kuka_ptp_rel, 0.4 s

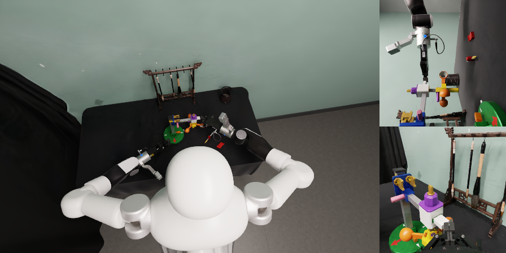R joints 48 56 -76 -90 63 -19 14, 523 -87 194, 61 79 -5, 79 -61 0, 0. L joints -48 64 95 -91 40 -15 42, 409 133 135, 51 -86 -5, -3 4 -100, 40. Camera -40 21 1267, 43 -2 -90, -10 -99 -2

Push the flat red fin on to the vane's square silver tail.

R: PTP_REL {A1 0.09, A2 0.00, A3 -0.02, A4 0.03, A5 0.08, A6 0.04, A7 0.11}
L: GRIP(40.8)
